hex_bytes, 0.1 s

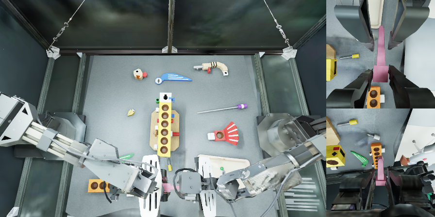R 53 630 -44, -67 74 -10, 0 -13 -99, 21. L 6 623 -43, 31 94 -14, 2 -15 -99, 22. Camera 828, 0 95 32, 100 0 0

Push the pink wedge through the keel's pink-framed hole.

7FD7FF799800800800A51800800800800800800FFF
